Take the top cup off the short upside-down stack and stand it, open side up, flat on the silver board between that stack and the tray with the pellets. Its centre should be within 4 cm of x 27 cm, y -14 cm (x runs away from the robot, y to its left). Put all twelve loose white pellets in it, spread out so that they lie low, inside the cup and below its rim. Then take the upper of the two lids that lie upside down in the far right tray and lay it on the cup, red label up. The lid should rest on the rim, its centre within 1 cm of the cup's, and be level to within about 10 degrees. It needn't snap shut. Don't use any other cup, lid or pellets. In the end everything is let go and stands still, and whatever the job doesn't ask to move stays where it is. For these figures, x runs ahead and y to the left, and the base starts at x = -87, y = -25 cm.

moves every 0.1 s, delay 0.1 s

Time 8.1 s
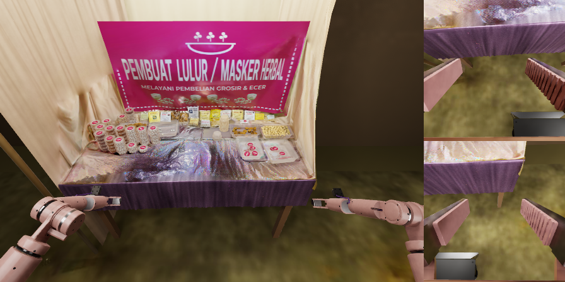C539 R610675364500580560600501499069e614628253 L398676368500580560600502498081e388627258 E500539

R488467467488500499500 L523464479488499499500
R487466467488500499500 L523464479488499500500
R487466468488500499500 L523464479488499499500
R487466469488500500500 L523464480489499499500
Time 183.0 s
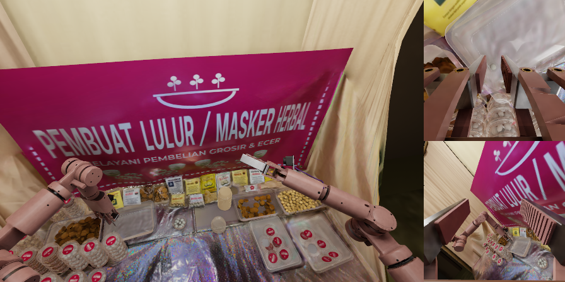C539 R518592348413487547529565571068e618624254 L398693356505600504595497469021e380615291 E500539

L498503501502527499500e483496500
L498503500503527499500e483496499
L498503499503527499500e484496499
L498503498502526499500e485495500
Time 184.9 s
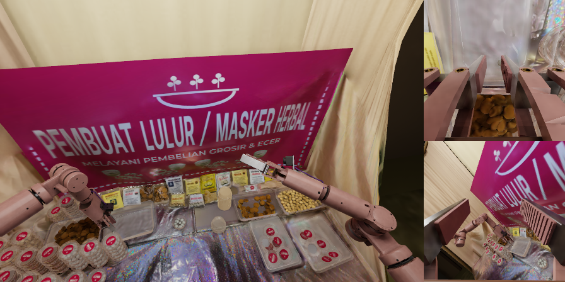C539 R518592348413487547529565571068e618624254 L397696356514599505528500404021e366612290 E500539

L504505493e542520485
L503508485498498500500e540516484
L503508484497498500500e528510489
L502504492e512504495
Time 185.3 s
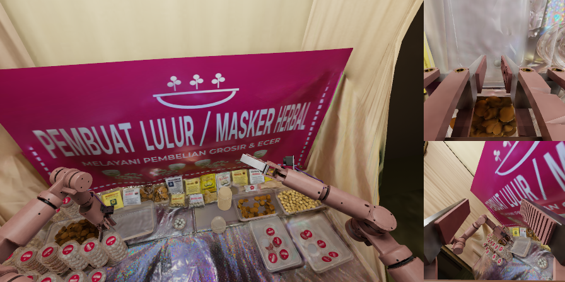C539 R518592348413487547529565571068e618624254 L398698353513599504528501404021e380618285 E500539

hold
hold
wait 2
L500501501
L500502501
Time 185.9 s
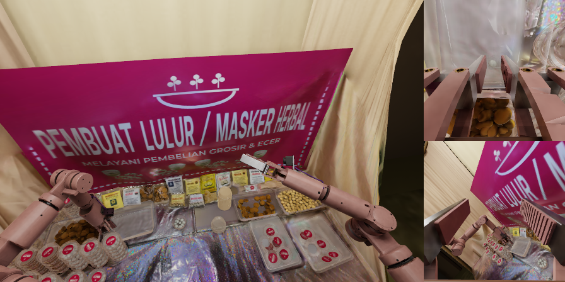C539 R518592348413487547529565571068e618624254 L398699351513599504529500404021e383619284 E500539

L499502500
L499502500500500499500
hold
L500502501
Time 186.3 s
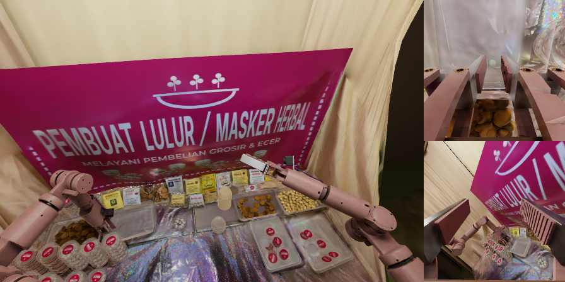C539 R518592348413487547529565571068e618624254 L398700351514599503529499404021e383619284 E500539

L500503501
L500503500
L500503500
L500503500
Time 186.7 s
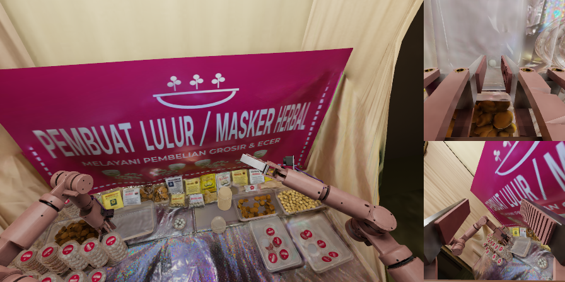C539 R518592348413487547529565571068e618624254 L398701351514599503529499404021e383619284 E500539

L500503500
L500503500
L500502500
L500501500
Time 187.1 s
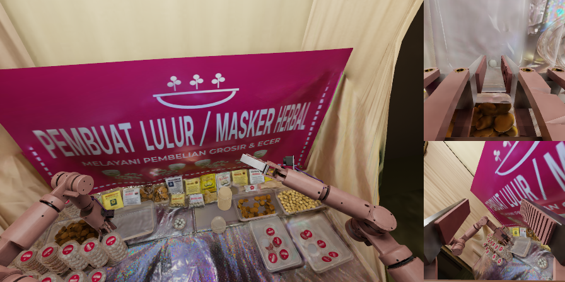C539 R518592348413487547529565571068e618624254 L398702351514599504529499404021e383619284 E500539

L500501501
hold
hold
hold
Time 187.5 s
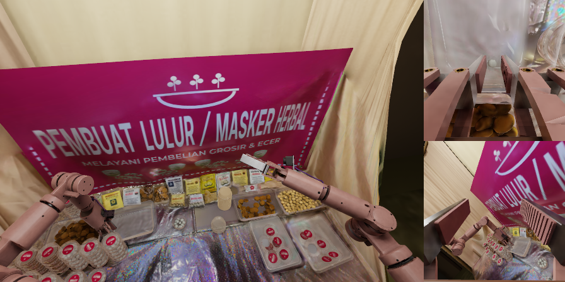C539 R518592348413487547529565571068e618624254 L398702351514599503529499404021e383619284 E500539

hold
L500500500500500500495
L499500500500500500495
L500500500500500500490
L500500500500500500491
L500500500500500500493
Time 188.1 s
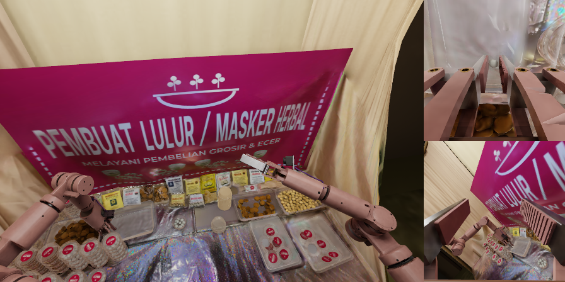C539 R518592348413487547529565571068e618624254 L398702351514599503529499404014e383619284 E500539

hold
hold
hold
L504479501500500500505
L508458501
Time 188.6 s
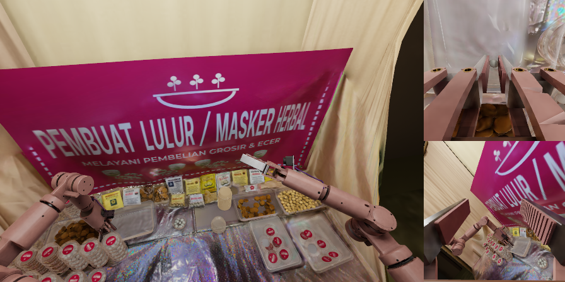C539 R518592348413487547529565571068e618624254 L398701351514599503529499404012e383619284 E500539

L521456506
L532461508
L537462508
L538463508
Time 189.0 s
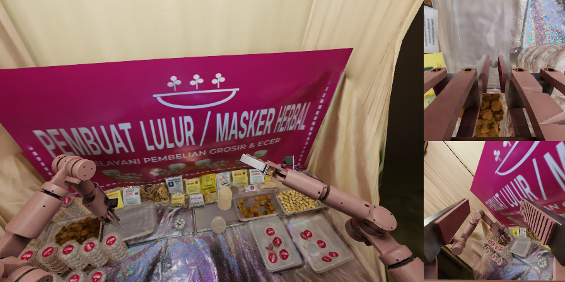C539 R518592348413487547529565571068e618624254 L407684352514599503529499404012e388617288 E500539

L522478506
L506493503
hold
hold
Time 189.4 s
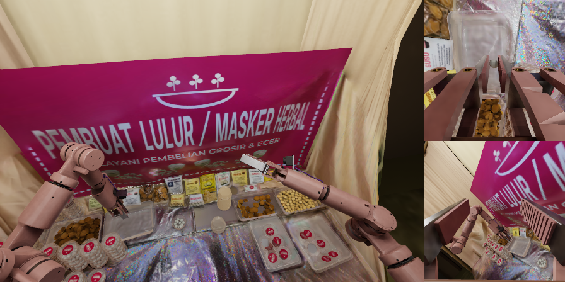C539 R518592348413487547529565571068e618624254 L416676354515599504528499404012e394616292 E500539

hold
L505504502500498500500e504501499
L519514506500494500500e513501499
L536524510501489501500e524500499
L551530512502486502500e534498498
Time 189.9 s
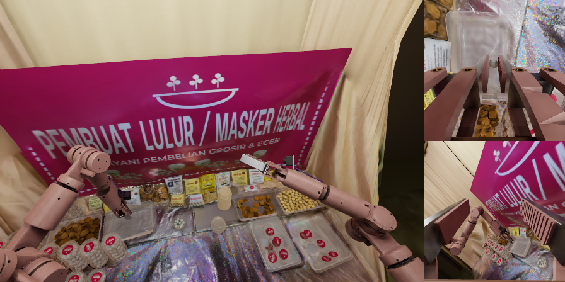C539 R518592348413487547529565571068e618624254 L420680356513599505536500407012e397616292 E500539

L563532511503486502500e541495498
L570529510505488501500e543493497
L573522508507492500500e541491497
L569515504507495499500e536490496
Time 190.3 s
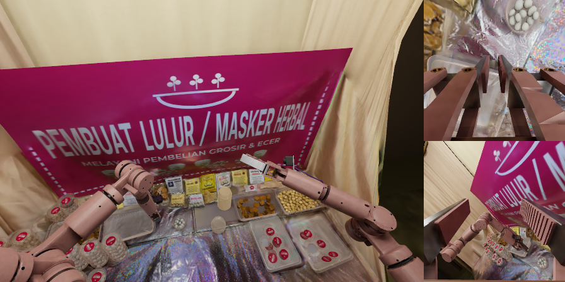C539 R518592348413487547529565571068e618624254 L446693361509599514554507416012e413614290 E500539

L557508502506497499500e529490497
L536503500504499499500e518493498
L514500500e507498499
L503499500
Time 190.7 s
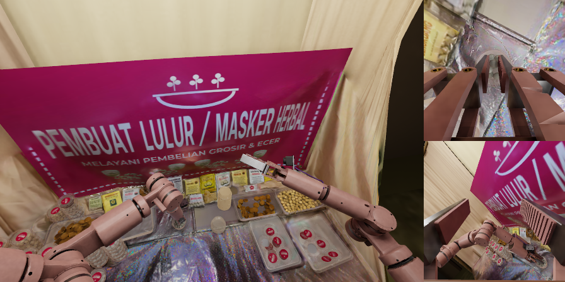C539 R518592348413487547529565571068e618624254 L467696361510597521557512419012e423611289 E500539

hold
hold
hold
L500500500500500500514
L500500500500500500511
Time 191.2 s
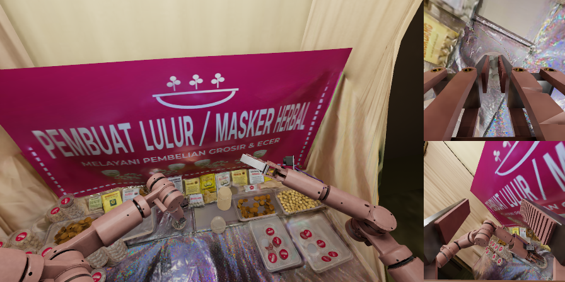C539 R518592348413487547529565571068e618624254 L467696362510597522557512419013e424610289 E500539

L500500500500500500507
hold
hold
hold
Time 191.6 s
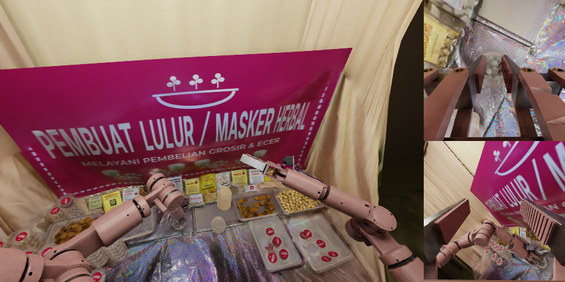C539 R518592348413487547529565571068e618624254 L467696362510597522557512419022e424611288 E500539

L502481489
L504463478
L507458473
L507458473e497507492
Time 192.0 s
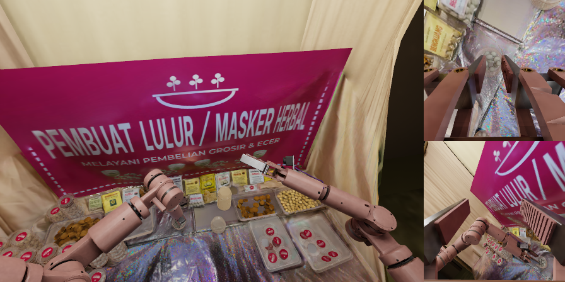C539 R518592348413487547529565571068e618624254 L467685356510597522558512419022e425612284 E500539

L505476485e491505501
L500494497
hold
hold
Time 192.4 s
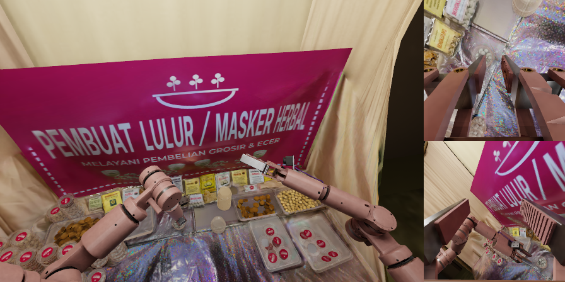C539 R518592348413487547529565571068e618624254 L469677351510597522558512419022e425614282 E500539

hold
R498503498501499499500e498500499
R493509494502497496500e499500501
R487518488503495492500e501499505
R482528481504492487500e502499508
R481540477505489483500e503498511
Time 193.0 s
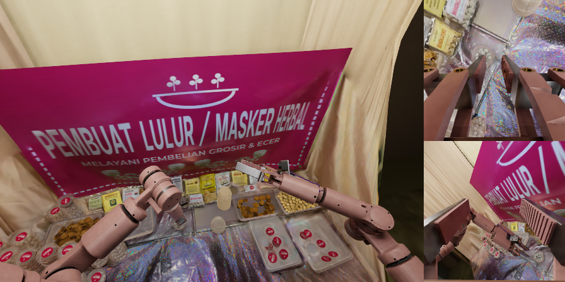C539 R514598344409494541530559575068e618624255 L469677351510597522558512419022e424614282 E500539

R483551475505488479500e503498514
R489562474505487475500e504497515
R499571475504487473500e504496517
R511579479503487470500e504496518
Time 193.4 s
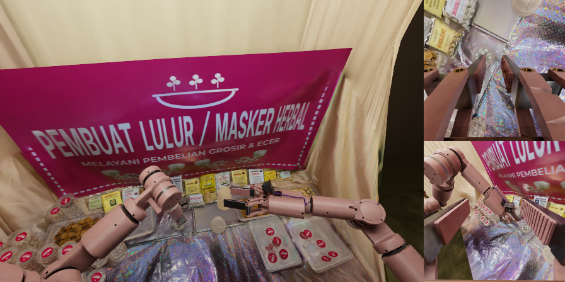C539 R507622333406524524533543584068e619623261 L469677351510597522558512419022e424614282 E500539

R525584483502488467500e504495520
R541583489502490466500e505494519
R556579495501492465500e505493519
R568571501499494465500e504493520
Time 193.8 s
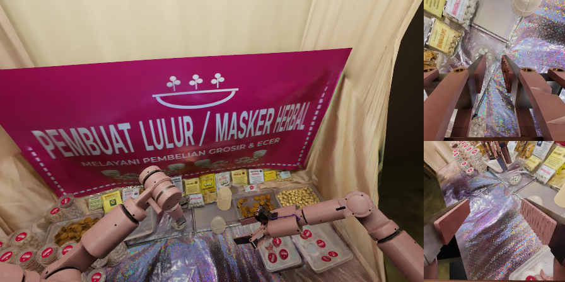C539 R521659326426567511535524591068e621621269 L469677351510597522558512419022e424614282 E500539

R578559506499496465500e504492519
R584547509499499466500e504492517
R585533512499502468500e504492516
R583521512499503471500e504493515
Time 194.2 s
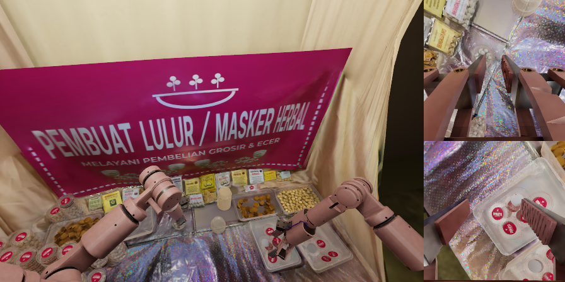C539 R555683328469595506540507592068e623618277 L469677351510597522558512419022e424614282 E500539

R576510511499504474500e503493513
R565503509500505478500e502494511
R552498507500504482500e502495509
R538496505500503487500e501496507
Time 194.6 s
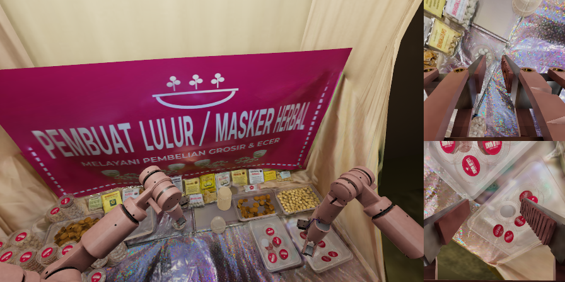C539 R585687331506600505545493589068e624615282 L469677351510597522558512419022e424614282 E500539

R521497503500502493500e501498504
R507499501e500499501
hold
hold
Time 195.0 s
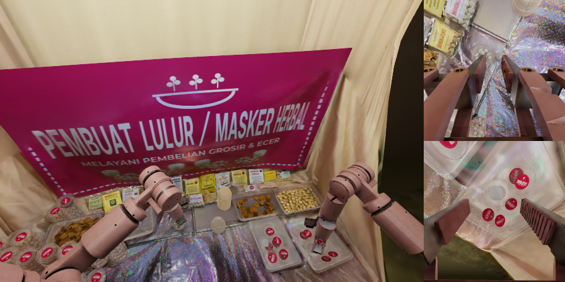C539 R593687332515599504547489588068e625614283 L469677351510597522558512419022e424614282 E500539

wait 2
R501509501e500501498
R503528503e497504493
R506542503e495506490
R505535500e496505491
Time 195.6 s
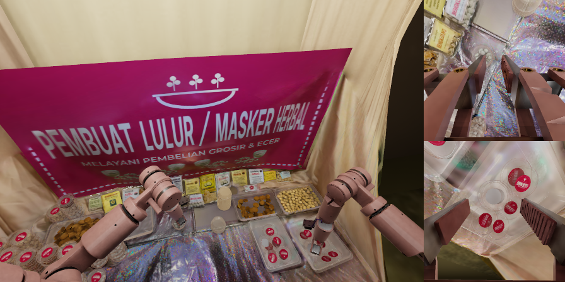C539 R594694334515599505547489587068e624615282 L469677351510597522558512419022e424614282 E500539

R503515498e499502496
R500503499
hold
hold
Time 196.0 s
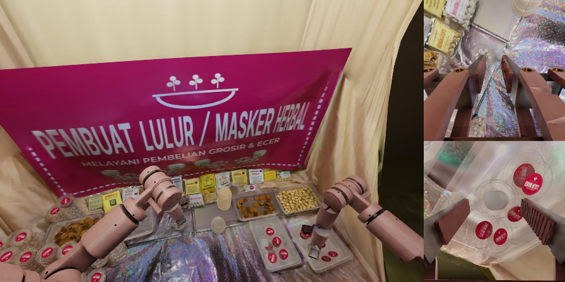C539 R595701334515599504547489587068e623616280 L469677351510597522558512419022e424614282 E500539

hold
R500501500
R500502500
R500503500
R500503500
R500502500
R500502500
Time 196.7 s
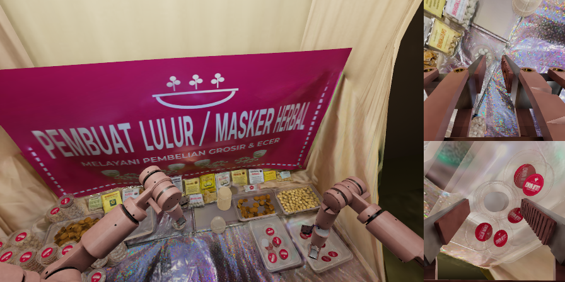C539 R595701334515599504547489587068e623616280 L469677351510597522558512419022e424614282 E500539

R500503500
R500503500
R500503500
R500502500
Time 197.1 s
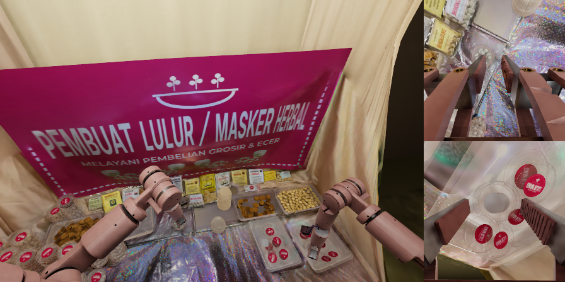C539 R595703334515599504548489587068e623616280 L469677351510597522558512419022e424614282 E500539

R500502500
R500502500
R501503500
R501503500
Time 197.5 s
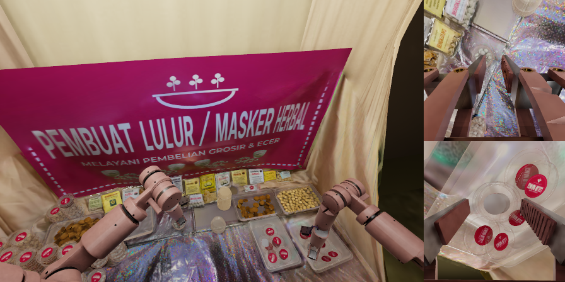C539 R595703334515599504547489587068e622617280 L469677351510597522558512419022e424614282 E500539

R500502500
R500502500
R500503500
R500503501
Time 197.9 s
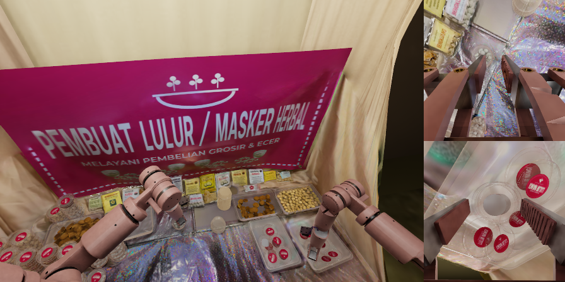C539 R595704334515599504548489587068e622617280 L469677351510597522558512419022e424614282 E500539

hold
hold
hold
hold
R500500500500501500495 L500500500500500500540
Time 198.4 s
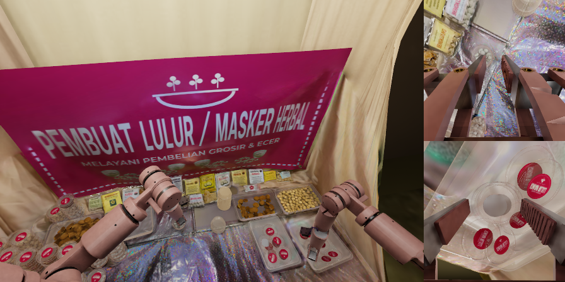C539 R595705334515599504548489587068e622617280 L469677351510597522558512419022e424614282 E500539

R500500500500501500495 L500500500500500500540
R500500500500500501495 L500501500500500500540
R500500500500500500495 L500501500500500500521
R501500499500500500495 L500500500500500500509
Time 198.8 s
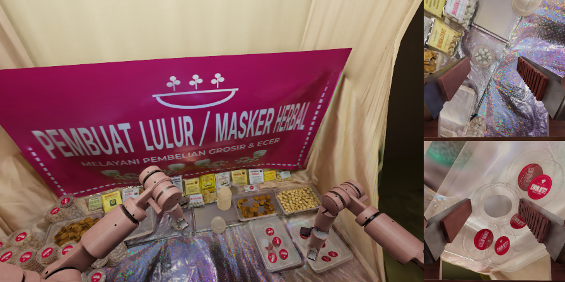C539 R595705334515599504548489587063e622617280 L469677351510597522558512419067e424614282 E500539

R500500500500500500495
R500500500500500500495
R500500500500500500495
R500500500500500500495
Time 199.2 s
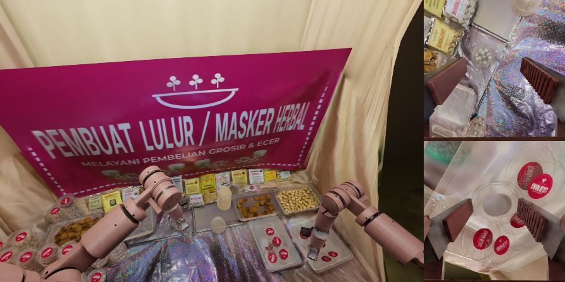C539 R596705334515599504548489587061e622617280 L469677351510597522558512419072e424614282 E500539

R499494500500500500507 L501497500499499498500
R497488499 L503494500497499497500
R497486500 L504493500497499496500e490498513
R497486501 L505493500498499496500e486499514
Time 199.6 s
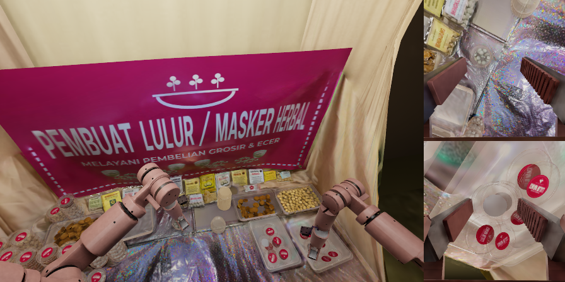C539 R595702333515599504547490588061e622617280 L470676350513597519559508420072e424613283 E500539

R497486501 L502494501498499497500
R497486500 L503493500497499496500
R497486500 L504493500497499496500
R497489501 L503495500498499497500e491498511
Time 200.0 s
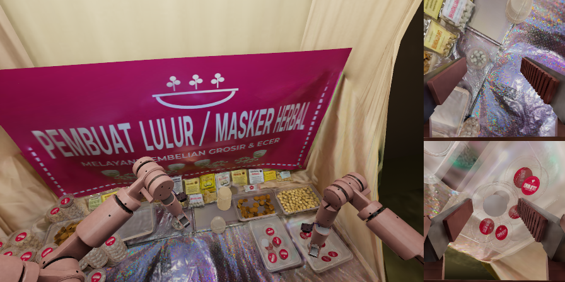C539 R594696333515599504547490588061e623616281 L471673350518597515560502420072e421613288 E500539

R485480502503500508500 L508487499494498492500e489495515
R473470503506499516500 L512479499491496488500
R471467504507499517500 L515474500490495486500
R469467504507500516500 L515474499489496486500
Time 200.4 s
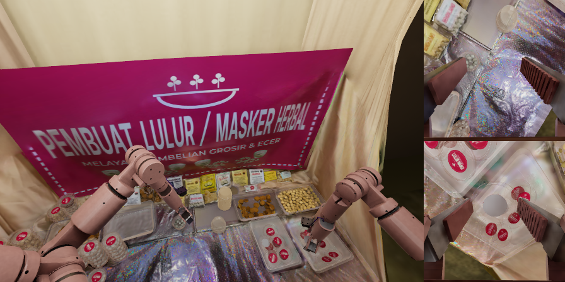C539 R585686334500600509548492587061e627615279 L475667349530595506563485424072e419611293 E500539

R469468504507500516500 L515474500490496486500e493491515
R469468504507499517500 L515474500490495485500e491493514
R469467503506499517500 L513475500490495486500
R469467503506499517500 L514475500489495486500
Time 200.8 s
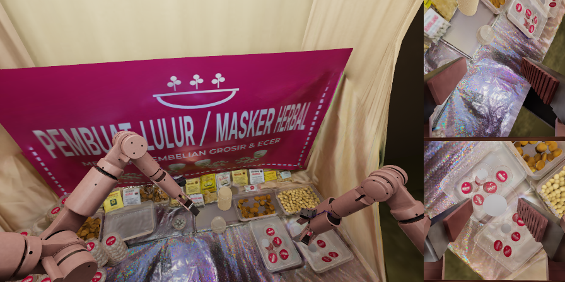C539 R571672336475595520549495587061e631616275 L482656348550586494561459432072e417607298 E500539

R468467504507499517500 L515475499489496486500
R469468503506500516500 L514475499490496486500
R468467504506500517500 L514475499490495485500
R468467504507499517500 L514475499489495485500
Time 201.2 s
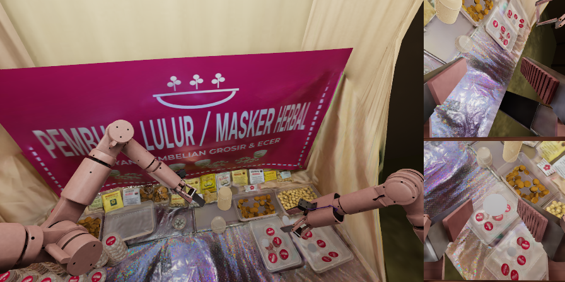C539 R558657338452583528549498587061e633618270 L488646347568572484554437445072e417604301 E500539

R469468503506499517500 L514475499489495486500
R469467503506499517500 L514475499489496486500
R469467503506500517500 L514475498489496486500e496500502
R468467502506500517500 L514475499489495486500
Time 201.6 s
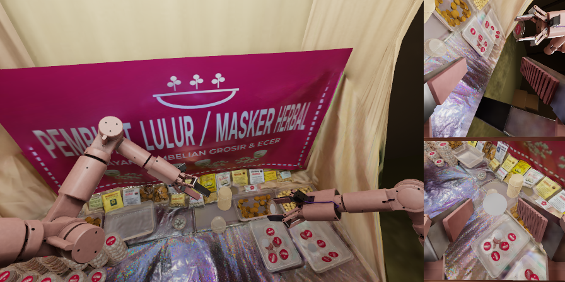C539 R544642340432565535548502588061e630620263 L495635346582553478542418460072e417603302 E500539

R468467503506499517500 L514476499490495486500
R468467503506499517500 L514475499489496486500
R468467503506500517500 L514475498489496486500
R468467502506500517500 L514475499489495486500
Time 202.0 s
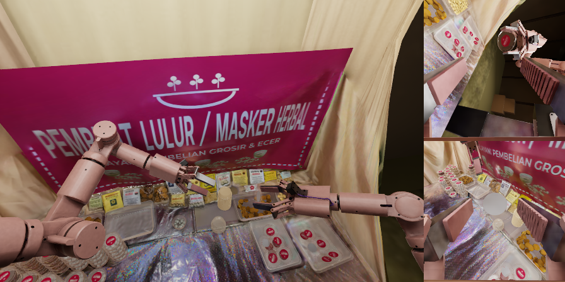C539 R530627342419542540546504589061e623623257 L500624345592531478526406477072e417604301 E500539

R467466502506499517500 L514475498489495485500
R467466503506499517500 L514476498489496485500
R468466503505499518500 L514476498489496486500
R468466503505499518500 L514475498489496486500
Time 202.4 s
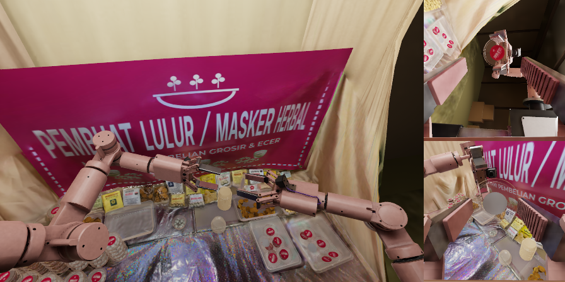C539 R517613343411516542544506590061e612626252 L507613345598507481506400494072e420605297 E500539

R481481502503500510500 L508486499494497492500e501505493
R495495500 L502497500e496504498
hold
hold
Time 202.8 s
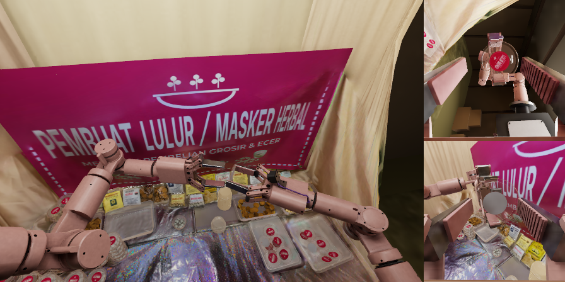C539 R510606344409503542542508590061e605626251 L510608344599496484496400502072e421606294 E500539

hold
L501499499
L502499499
L503499500
L502498500
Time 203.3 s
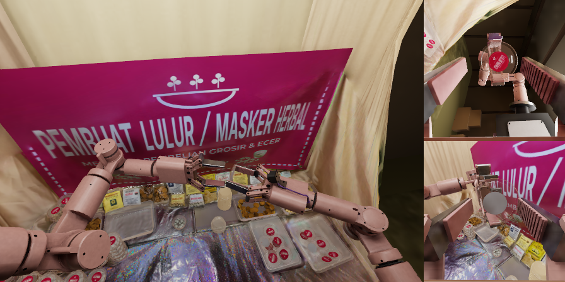C539 R510606344409503542542508590061e605626251 L510608344599496484496400502072e421607294 E500539

L502498499
L502499499e494503501
L502498499e492503502
L502500499
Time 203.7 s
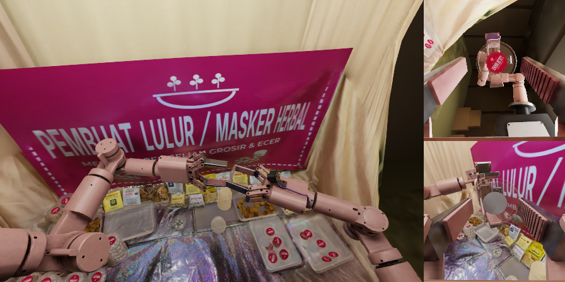C539 R510606344409503542542508590061e605626251 L511607344599496484496400502072e421607294 E500539

L503499499
L502498499
L502498500
L502499500e494501502
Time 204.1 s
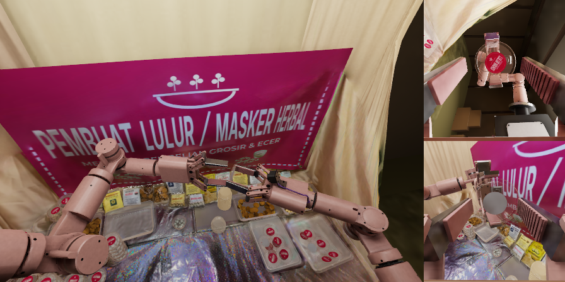C539 R510606344409503542542508590061e605626251 L512606344599496484496400502072e420607294 E500539

L502499500e493502502
L501500499
L502500499
L503500499
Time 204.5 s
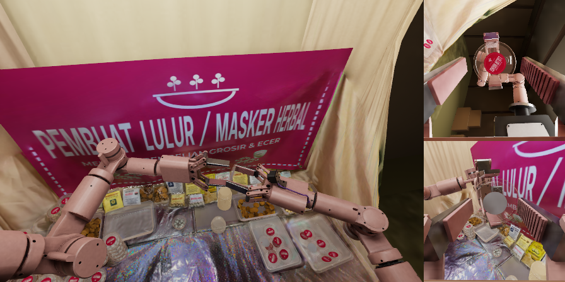C539 R510606344409503542542508590061e605626251 L513606344599496484496400502072e419608294 E500539

L503499499
L502499499
L502500499e493502502
L503500499e492503502
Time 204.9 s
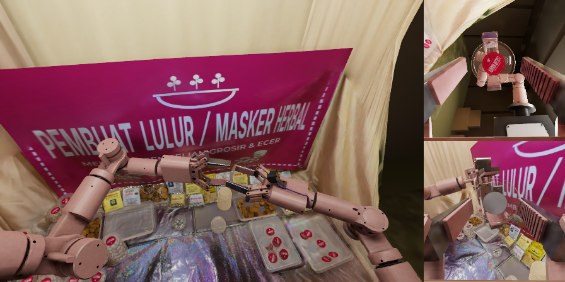C539 R510606344409503542542508590061e605626251 L514606343599496484496400502072e419608293 E500539

L502501498
L502500498
L502500499
L503500499
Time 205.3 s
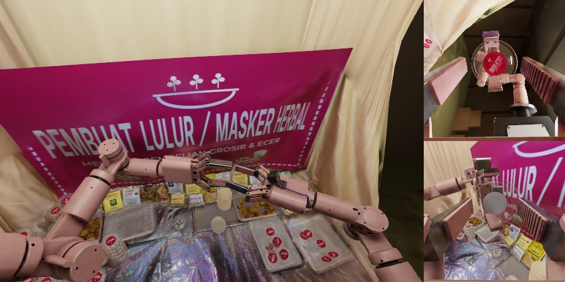C539 R510606344409503542542508590061e605626251 L514606343599496484496400502072e418609293 E500539

L503499499
L502499499e494501503
Le493501503
hold
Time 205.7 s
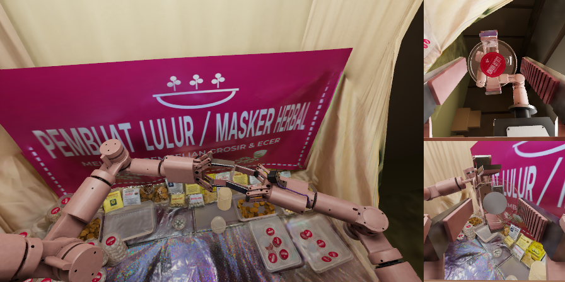C539 R510606344409503542542508590061e605626251 L516605342599496484496400502072e417609293 E500539

hold
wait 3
L500500500500501500495
L500500500500501500495
L500500501500500500495
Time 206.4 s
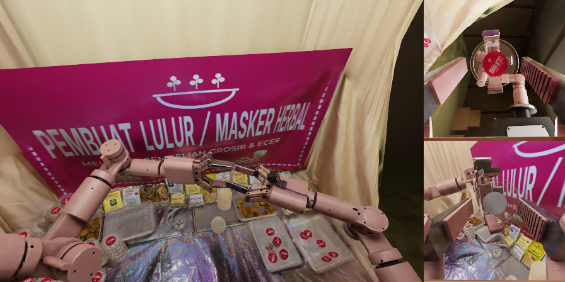C539 R510606344409503542542508590061e605626251 L516606342599496484496400503070e417609294 E500539

L500500500500500500495
L500500500500500500495
L500500500500500500495
L500500500500500500495
